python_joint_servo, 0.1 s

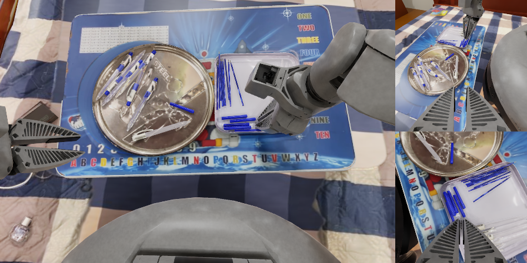R joints 4 -40 -76 -89 19 -58 43, 517 -120 18, 8 21 -97, 94 -33 1, 8. L joints 64 66 -1 -108 -21 23 -62, 424 241 132, 21 -61 -77, -94 -34 0, 25. Camera 268 0 729, 30 3 -95, 3 -100 -2
right.servo_j([0.062, -0.695, -1.331, -1.559, 0.340, -1.006, 0.753])
right.gripper.move(0.008)
left.servo_j([1.117, 1.148, -0.024, -1.882, -0.367, 0.398, -1.074])
left.gripper.move(0.025)

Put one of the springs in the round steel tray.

right.servo_j([0.063, -0.691, -1.333, -1.554, 0.341, -1.007, 0.758])
right.gripper.move(0.000)
left.gripper.move(0.026)
